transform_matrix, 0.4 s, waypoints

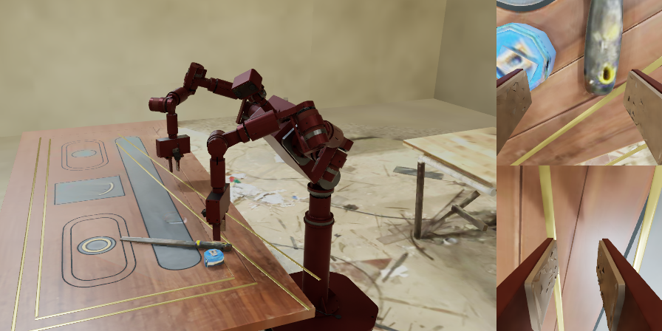R 641 -175 61, 1 0 -100, 98 18 1, 23. L 649 489 77, 0 0 -100, -53 -85 0, 57. Base. Head 46 46. Camera 1059 1795 801, -34 -88 -34, -93 36 0
right matrix: -0.179 0.984 0.007 0.641 0.984 0.179 0.002 -0.175 0.000 0.007 -1.000 0.061; gripper: 0.023
left matrix: 0.850 -0.527 -0.003 0.649 -0.527 -0.850 0.001 0.489 -0.003 0.001 -1.000 0.077; gripper: 0.057
base: 0.000 0.000 0.000
head: 0.799 0.797

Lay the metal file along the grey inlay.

right matrix: -0.180 0.984 0.008 0.641 0.984 0.180 0.002 -0.175 0.000 0.008 -1.000 0.061
left matrix: 0.850 -0.528 -0.001 0.649 -0.528 -0.850 0.001 0.489 -0.002 0.000 -1.000 0.077
base: 0.016 -0.013 0.000
head: 0.798 0.799
